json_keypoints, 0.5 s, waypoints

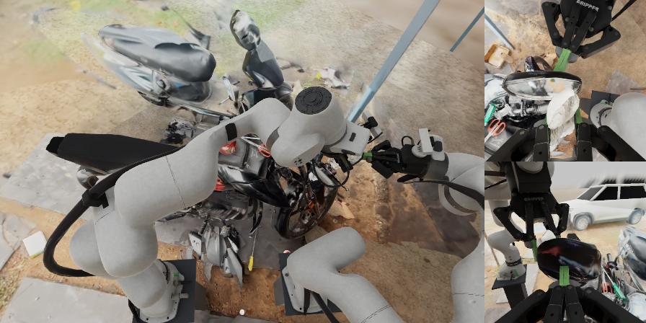R 254 -420 1317, 25 97 -5, 97 -25 0, 0. L 238 -352 1323, 10 -49 -87, -98 -20 0, 32. Camera -142 -29 1981, 51 -3 -86, -6 -100 0
{"right": {"points": [224.9, -536.6, 1322.6, 244.7, -417.9, 1316.8, 264.1, -422.8, 1316.9]}, "left": {"points": [226.4, -293.3, 1426.8, 212.6, -357.2, 1322.8, 263.7, -346.5, 1322.6]}}

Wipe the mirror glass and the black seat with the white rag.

{"right": {"points": [224.5, -536.1, 1321.5, 245.8, -417.7, 1315.3, 265.1, -422.9, 1315.4]}, "left": {"points": [223.0, -276.6, 1432.9, 225.1, -337.0, 1328.7, 245.1, -332.8, 1328.7]}}
